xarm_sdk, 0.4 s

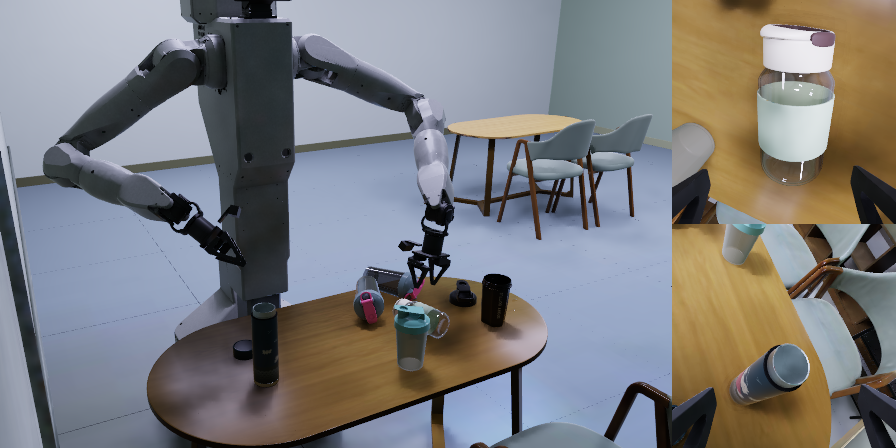R 462 -217 311, 62 56 -55, 78 -40 48, 88. L 515 325 150, 7 -22 -97, -32 92 -23, 88. Base. Head 0 64. Camera 1843 -679 932, -83 44 -34, 47 88 0
right.set_servo_cartesian([461.8, -216.8, 310.9, 138.9, -43.5, 94.0])
right.set_gripper_position(829)
left.set_servo_cartesian([514.8, 324.5, 149.7, -166.7, -0.3, -161.2])
left.set_gripper_position(835)
base.move(0.0, 0.0, 0.0)
head.move(0.0, 64.5)

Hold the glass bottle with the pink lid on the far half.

right.set_servo_cartesian([461.9, -217.0, 314.2, 139.0, -45.2, 93.4])
right.set_gripper_position(845)
left.set_servo_cartesian([514.9, 334.3, 149.7, -168.0, -0.2, -162.4])
left.set_gripper_position(850)
